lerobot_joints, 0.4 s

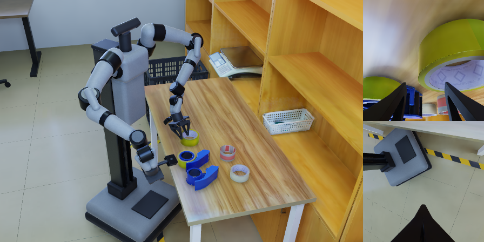R joints -48 63 -45 -80 13 29 -88, 430 -361 145, -21 41 -89, 82 -42 -39, 0. L joints -65 47 -106 -123 -80 3 -55, 303 51 59, 45 -7 -89, 17 99 1, 45. Camera 1195 -1266 1239, -47 68 -56, 82 57 0
{"right_j1.pos": -48.3, "right_j2.pos": 63.2, "right_j3.pos": -45.0, "right_j4.pos": -79.5, "right_j5.pos": 12.7, "right_j6.pos": 29.3, "right_j7.pos": -88.1, "right_grip.pos": 0, "left_j1.pos": -64.9, "left_j2.pos": 46.9, "left_j3.pos": -106.0, "left_j4.pos": -123.4, "left_j5.pos": -79.9, "left_j6.pos": 2.8, "left_j7.pos": -55.3, "left_grip.pos": 50}

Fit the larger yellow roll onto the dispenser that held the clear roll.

{"right_j1.pos": -48.3, "right_j2.pos": 63.2, "right_j3.pos": -45.0, "right_j4.pos": -79.5, "right_j5.pos": 12.7, "right_j6.pos": 29.3, "right_j7.pos": -88.1, "right_grip.pos": 0, "left_j1.pos": -62.9, "left_j2.pos": 45.3, "left_j3.pos": -106.2, "left_j4.pos": -120.8, "left_j5.pos": -80.7, "left_j6.pos": 3.1, "left_j7.pos": -54.4, "left_grip.pos": 0}
